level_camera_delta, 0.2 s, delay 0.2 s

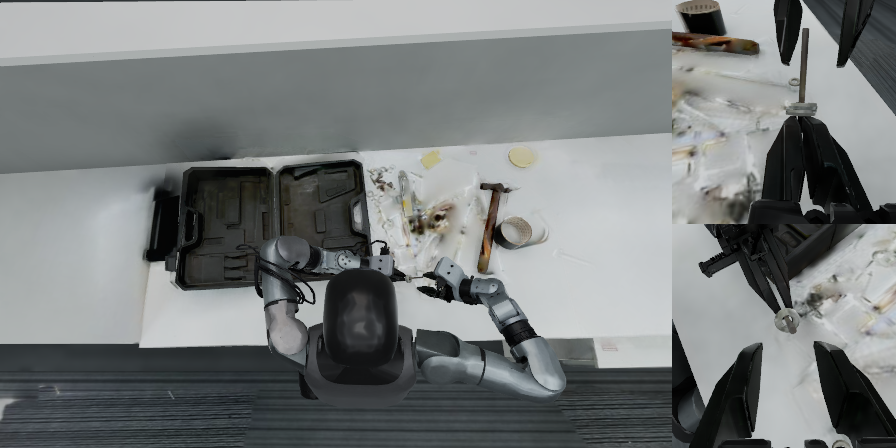R 217 915 161, -71 66 26, 51 23 83, 34. L 168 941 178, 93 33 -17, -17 -1 -99, 3. Camera 1022, -1 94 33, 100 1 0

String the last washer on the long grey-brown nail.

R548541490493489459501 L500500500500500500497
